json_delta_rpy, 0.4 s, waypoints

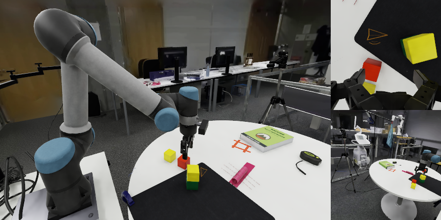R 495 -79 130, 0 0 -100, -78 -63 0, 85. Camera 127 -581 590, 43 83 -37, 88 -47 -3

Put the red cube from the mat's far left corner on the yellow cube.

{"arm": {"position": {"x": 17.4, "y": 58.1, "z": -54.7}, "rotation": {"roll": -0.1, "pitch": -0.2, "yaw": -16.2}, "grip": 0.99}}
